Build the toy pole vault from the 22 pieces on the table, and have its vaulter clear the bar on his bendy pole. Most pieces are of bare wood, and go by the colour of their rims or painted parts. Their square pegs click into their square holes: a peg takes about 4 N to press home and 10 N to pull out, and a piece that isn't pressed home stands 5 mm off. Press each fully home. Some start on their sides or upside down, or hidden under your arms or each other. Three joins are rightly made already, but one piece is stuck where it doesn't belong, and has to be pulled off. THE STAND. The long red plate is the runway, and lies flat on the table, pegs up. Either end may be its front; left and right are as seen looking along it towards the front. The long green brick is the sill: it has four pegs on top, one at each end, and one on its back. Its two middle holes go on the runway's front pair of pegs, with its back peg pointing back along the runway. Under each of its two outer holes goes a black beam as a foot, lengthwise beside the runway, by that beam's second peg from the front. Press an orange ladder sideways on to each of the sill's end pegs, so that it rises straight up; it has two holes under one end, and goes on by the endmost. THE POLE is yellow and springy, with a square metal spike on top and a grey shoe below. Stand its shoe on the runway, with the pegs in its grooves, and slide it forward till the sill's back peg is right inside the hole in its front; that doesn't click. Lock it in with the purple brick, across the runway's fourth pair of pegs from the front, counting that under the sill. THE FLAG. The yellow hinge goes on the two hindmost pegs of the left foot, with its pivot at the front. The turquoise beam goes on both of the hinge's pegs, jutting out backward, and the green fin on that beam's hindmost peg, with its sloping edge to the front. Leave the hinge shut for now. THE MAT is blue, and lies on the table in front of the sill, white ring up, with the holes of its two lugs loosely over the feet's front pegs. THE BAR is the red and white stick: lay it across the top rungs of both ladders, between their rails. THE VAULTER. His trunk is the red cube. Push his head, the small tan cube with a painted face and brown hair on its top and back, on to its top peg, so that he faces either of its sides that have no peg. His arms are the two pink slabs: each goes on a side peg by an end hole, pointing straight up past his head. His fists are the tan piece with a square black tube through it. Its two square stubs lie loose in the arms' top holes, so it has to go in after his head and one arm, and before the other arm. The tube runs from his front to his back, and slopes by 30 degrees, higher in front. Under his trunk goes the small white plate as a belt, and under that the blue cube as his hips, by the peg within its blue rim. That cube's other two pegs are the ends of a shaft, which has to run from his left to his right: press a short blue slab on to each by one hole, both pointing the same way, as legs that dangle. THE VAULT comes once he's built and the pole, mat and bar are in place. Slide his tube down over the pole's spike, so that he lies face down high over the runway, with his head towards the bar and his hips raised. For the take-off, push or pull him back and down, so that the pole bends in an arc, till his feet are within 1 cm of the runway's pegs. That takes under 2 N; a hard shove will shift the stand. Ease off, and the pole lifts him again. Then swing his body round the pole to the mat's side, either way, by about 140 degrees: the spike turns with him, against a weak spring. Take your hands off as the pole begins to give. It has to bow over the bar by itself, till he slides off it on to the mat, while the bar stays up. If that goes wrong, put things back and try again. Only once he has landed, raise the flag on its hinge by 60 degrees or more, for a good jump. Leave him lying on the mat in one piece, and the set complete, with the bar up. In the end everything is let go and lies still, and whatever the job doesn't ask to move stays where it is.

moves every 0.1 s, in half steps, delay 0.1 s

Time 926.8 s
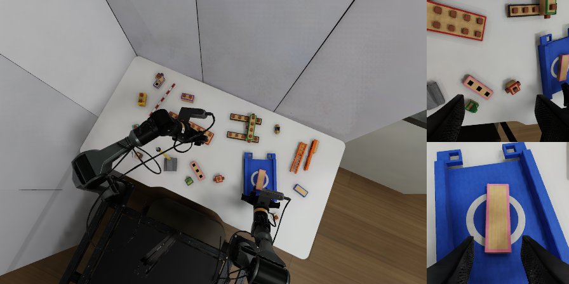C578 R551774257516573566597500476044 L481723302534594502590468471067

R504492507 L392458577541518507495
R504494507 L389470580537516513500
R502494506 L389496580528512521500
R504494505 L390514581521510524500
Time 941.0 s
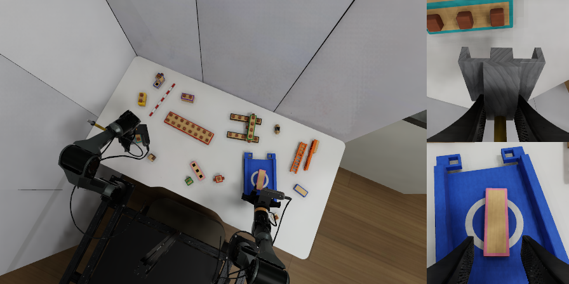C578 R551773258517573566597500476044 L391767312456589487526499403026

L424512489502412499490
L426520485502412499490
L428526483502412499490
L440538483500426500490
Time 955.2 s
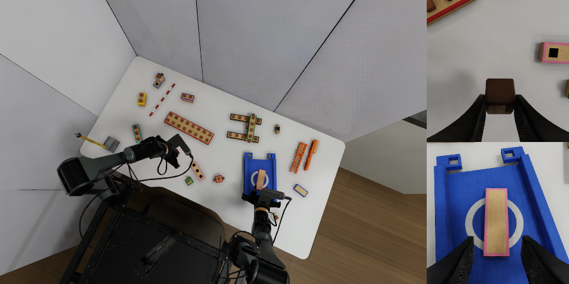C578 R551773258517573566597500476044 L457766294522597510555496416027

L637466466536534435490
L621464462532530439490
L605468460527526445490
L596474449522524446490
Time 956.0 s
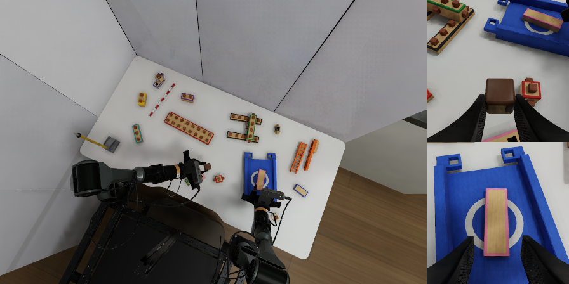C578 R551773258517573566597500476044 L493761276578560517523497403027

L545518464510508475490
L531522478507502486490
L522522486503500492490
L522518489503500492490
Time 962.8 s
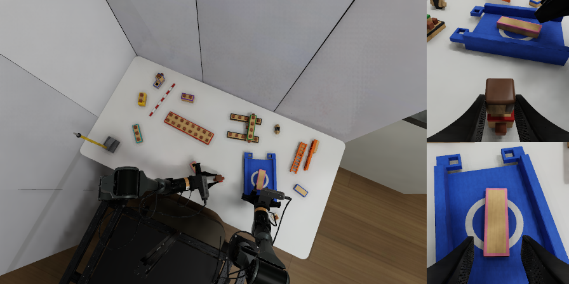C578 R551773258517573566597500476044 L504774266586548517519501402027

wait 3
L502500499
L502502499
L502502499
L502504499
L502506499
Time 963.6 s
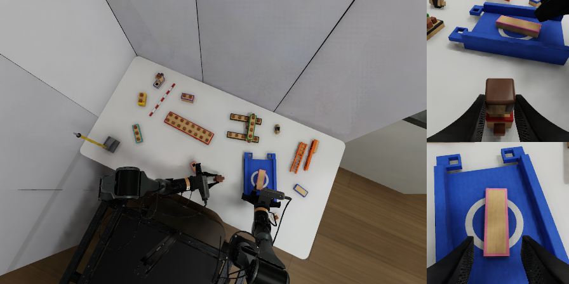C578 R551773258517573566597500476044 L504774266586548517519501402027

L502508499
L500510500
L500510500
L500510500
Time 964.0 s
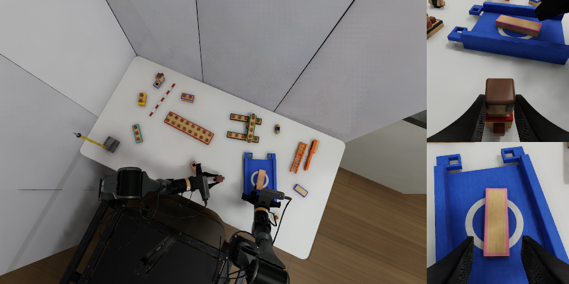C578 R551773258517573566597500476044 L505775266586547517519501402027

L497510500
L497510500
L496510498
L496510498
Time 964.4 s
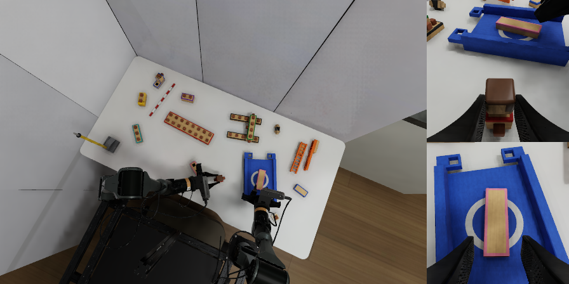C578 R551773258517573566597500476044 L505775266587546518519501402027

L496508498
L494508500
L494510500
L496510498
L496508498
L496510498
L496510498
L494508500
L496510498
L496510498
L494510500
L494510500
L496508498
L496508498
L496510498
L494510500
L496510498
L496510498
L496510498
L494508500
L497496500
L500484500500500500490
L494484505498502501490
L489482509498502501490
L488488510
L485490510498500504490
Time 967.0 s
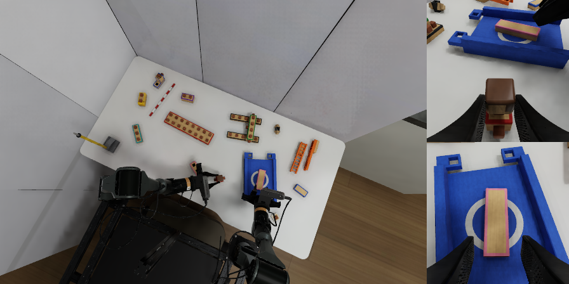C578 R551773258517573566597500476044 L505773266587546517519501402027

L482488510497502505490
L482484510
L482484510
L484490506
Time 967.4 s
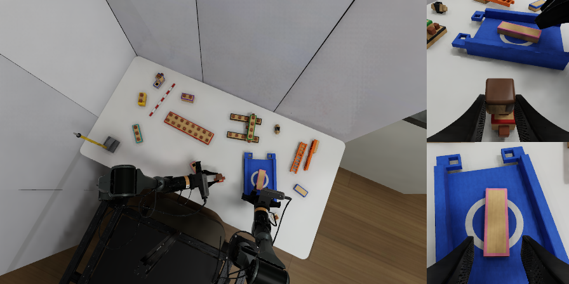C578 R551773258517573566597500476044 L504771268587547516518500402027

L485496505
L488500505
L490500503
L490500503
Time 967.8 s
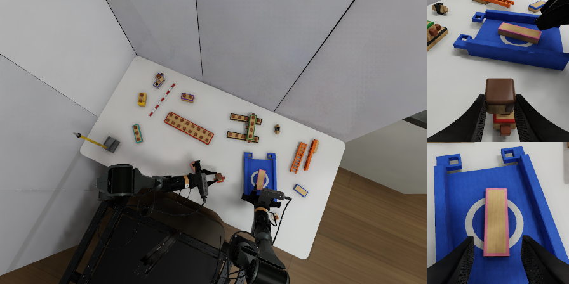C578 R551773258517573566597500476044 L504770268587547516518500402027

L489500502
L490498503
L490500503
L491500502
L491500502
L491498502
L490500503
L490500503
L491498502
L491498502
L491498502
L491498502
L490498503
L491500502
L494502502
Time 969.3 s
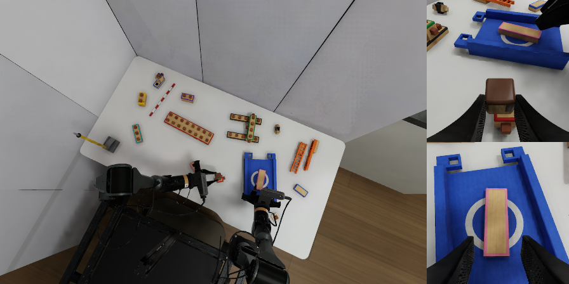C578 R551773258517573566597500476044 L503770268586548515518500402027

L496502501
L496500501
hold
L496502501
L496502501
L499506498
L502510496
L503514497501500502490
L505516496
L507516496
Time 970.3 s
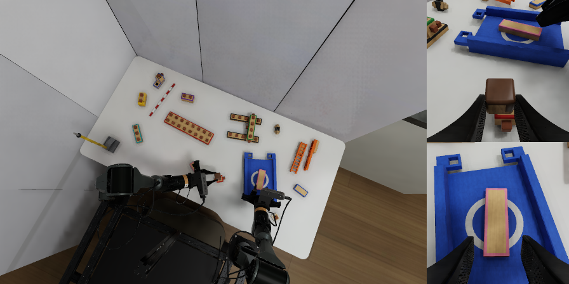C578 R551773258517573566597500476044 L502771268586549515518500402027

L510512494
L510504497
L510500497
L510498499
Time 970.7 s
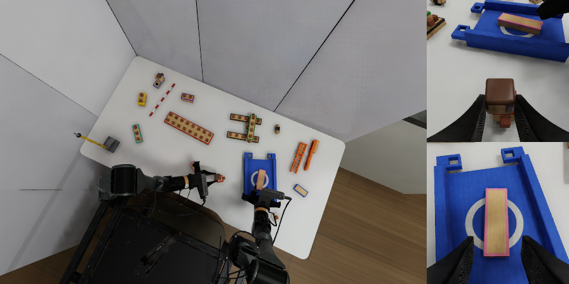C578 R551773258517573566597500476044 L502773268585550515518500402027

L509498498
L507496499
L507496499
L507496499
L507496499
L507496499
L507498499
L504500499
hold
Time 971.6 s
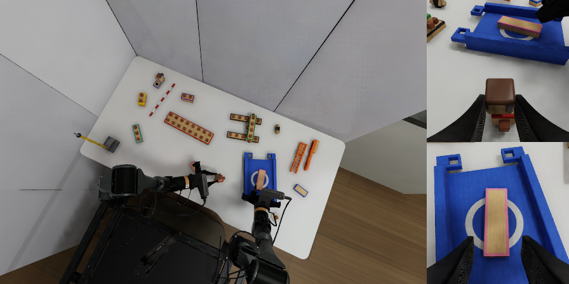C578 R551773258517573566597500476044 L503773268586549516518500402027

hold
hold
L503504497
L505506496
L506506495
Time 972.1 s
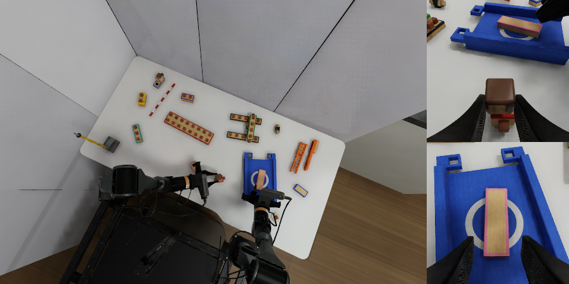C578 R551773258517573566597500476044 L504773267586549516518500402027

L509506495
L507504496
L503502497
hold
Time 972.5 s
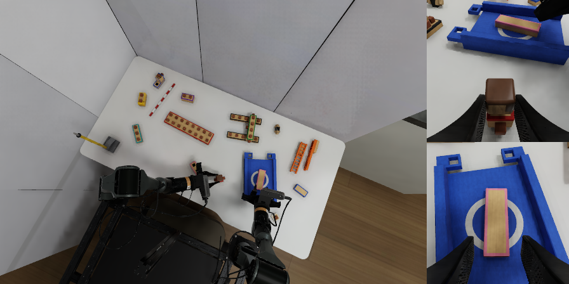C578 R551773258517573566597500476044 L505774267586549516518500402027

hold
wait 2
L500502500502500499490
hold
L502502499
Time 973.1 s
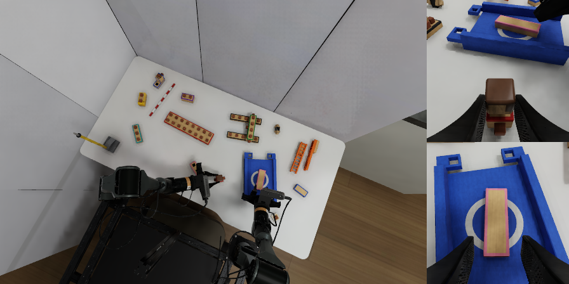C578 R551773258517573566597500476044 L505774266586548516518500402027

L500506500
L500510500
L500510500
L500510500
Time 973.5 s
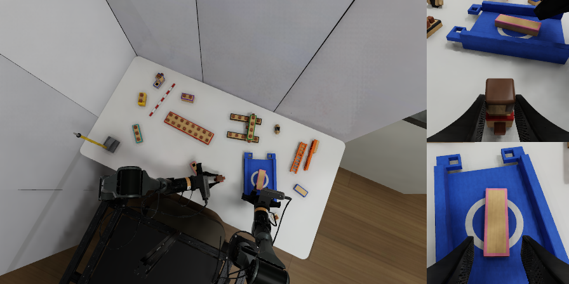C578 R551773258517573566597500476044 L505775266586548516518501402027

L500508500
L500506500
L500506500
L499506498
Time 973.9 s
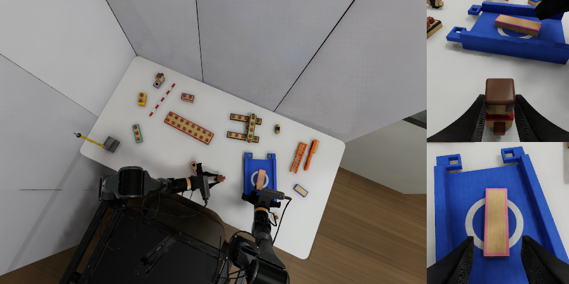C578 R551773258517573566597500476044 L505776266587547516518501402027

L499506498
L497506500
L497506500
L499506498
L497506500
L497506500
L497506500
L497506500
L497506500
L499506498
L497506500
L497504500
L499504498
L497504500
L497506500
L499506498
L499504498
L497504500
L497506500
L499506498
L497504500
L489524499498500510490
L479544497497500515490
L468562496495500522490
L459576496495500528490
L459572496495500528490
L456572495495500528490
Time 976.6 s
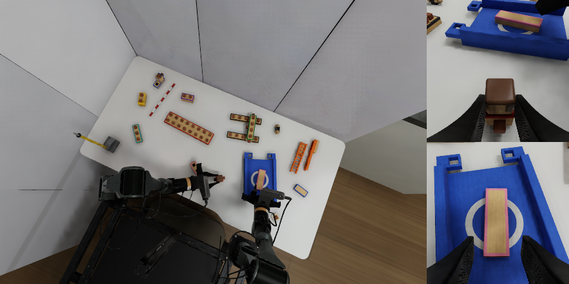C578 R551773258517573566597500476044 L505777266586548516518501402027

L458570494495500528490
L458570494495500528490
L473546497497500518490
L487524498499500508490
L496510498500500503490
L503500500500500497490
hold
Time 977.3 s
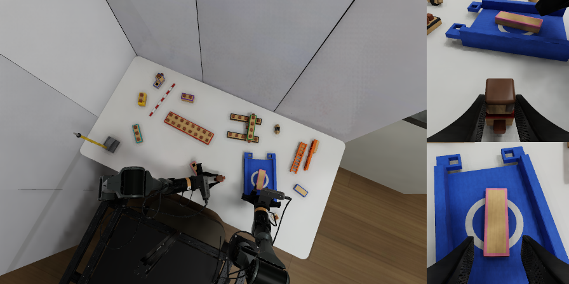C578 R551773258517573566597500476044 L505777266587547516518501402027

hold
hold
hold
hold
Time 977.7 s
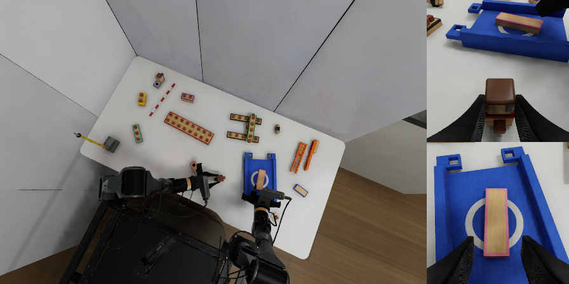C578 R551773258517573566597500476044 L505777267587547517518501402027

L502498499
L503494500
L503494500498500501515
L503496500500500503515
L500494500498500501512
L503492500
L504488502
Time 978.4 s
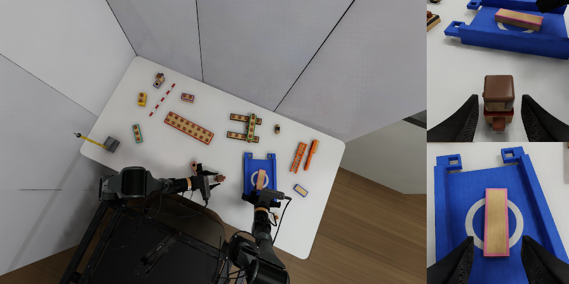C578 R551773258517573566597500476044 L505778266586548516518501402041

L504488502
L504488502
L503488503
L503488503
L503490503
L503488503
L503488503
L503488503
L503488503
L503488503
L503488503
L503488503
L501490502
L503494500
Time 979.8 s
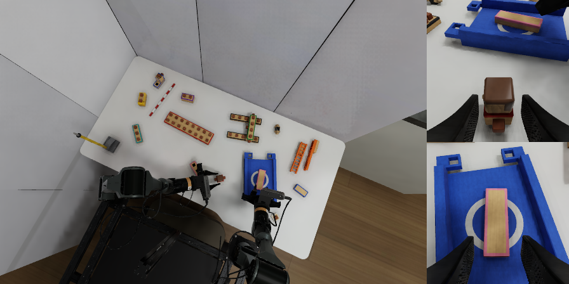C578 R551773258517573566597500476044 L505777266586548516518501402041

hold
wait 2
L482492497
L464484492
L442476484492500509500
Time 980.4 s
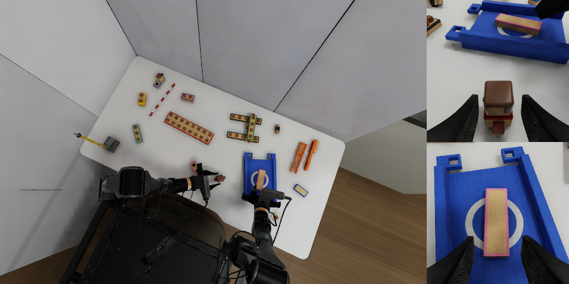C578 R551773258517573566597500476044 L505776266587547516518501402041

L430470473486500515500
L443478470475498527500
L458494467469498537500
L465504469467498547500
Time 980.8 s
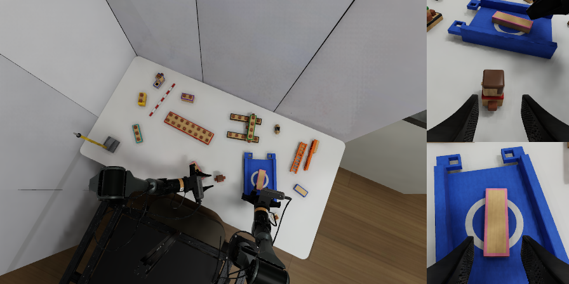C578 R551773258517573566597500476044 L497769263583555512519493402041

L471500472468498549500
L470494481472496548509
L467492489477494546509
L456488495481492551509
